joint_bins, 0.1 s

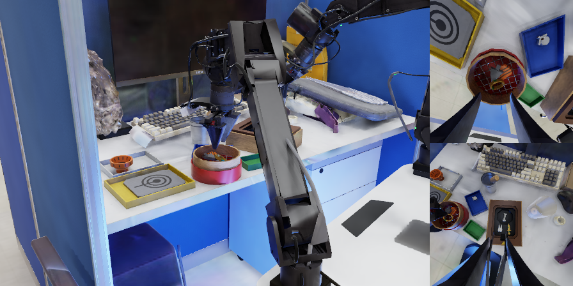R joints 21 84 76 -43 6 7, 373 -169 195, 57 13 -81, 23 -97 0, 30. L joints -32 132 123 -78 -5 -53, 387 61 91, 6 2 -100, 33 -94 0, 51. Camera -255 759 450, 64 -68 -36, -73 -69 0

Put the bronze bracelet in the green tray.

128 128 128 128 128 128 81 128 128 129 127 128 128 146
